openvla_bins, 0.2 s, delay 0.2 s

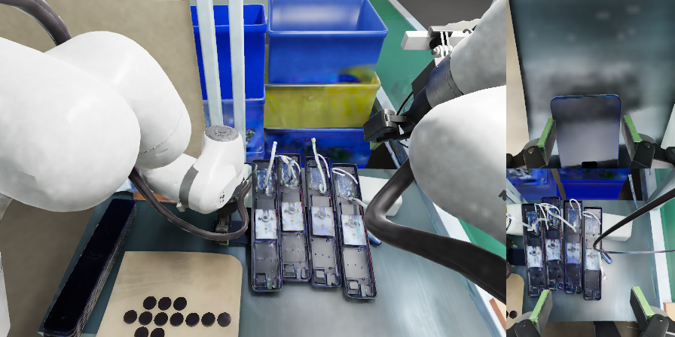R 244 -42 527, 1 26 97, 100 -2 -1, 86. L -74 169 879, -4 71 71, 7 -70 71, 72. Camera 757, 0 -71 -71

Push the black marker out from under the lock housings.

128 128 128 128 128 128 255 108 125 130 128 127 128 166
